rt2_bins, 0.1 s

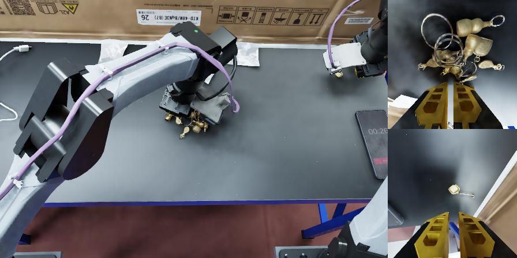R 446 -452 40, 18 -16 -97, 97 16 16, 11. L 349 -12 13, 9 14 -99, -93 36 -3, 5. Camera 0 3 704, 39 -7 -92, -2 -100 7

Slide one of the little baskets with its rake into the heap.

0 128 128 128 128 128 128 225 128 128 128 128 128 128 243
